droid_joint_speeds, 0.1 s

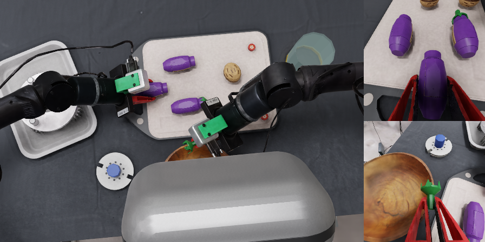R joints 13 145 -58 -7 -48 -35, 270 -14 92, -26 67 -69, 92 38 2, 8. L joints -8 140 -81 -4 29 45, 406 86 26, 6 -77 -64, -100 -8 0, 34. Camera 154 39 1038, 17 -2 -99, -12 -99 0

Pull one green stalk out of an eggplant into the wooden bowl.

[-0.38, 0.12, 0.02, -0.32, -0.10, -0.10, 1.00, 0.00, 0.00, 0.00, 0.00, 0.00, 0.00, 0.71]
